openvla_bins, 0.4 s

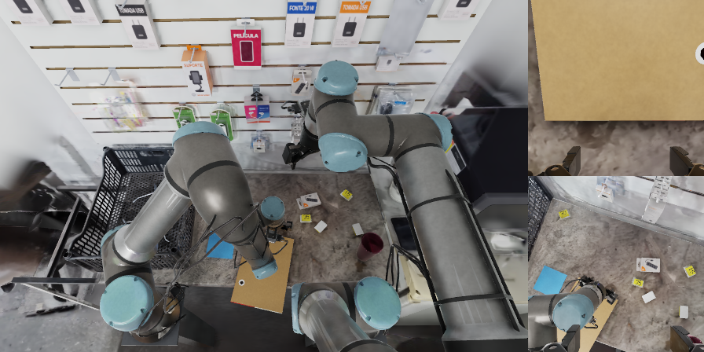R 121 -38 788, -3 45 89, 95 -26 17, 88. L 45 215 1196, 5 37 93, -98 -17 12, 88. Camera 1162, 0 -55 -83

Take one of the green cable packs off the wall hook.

128 128 128 128 128 128 255 115 104 127 138 120 72 254
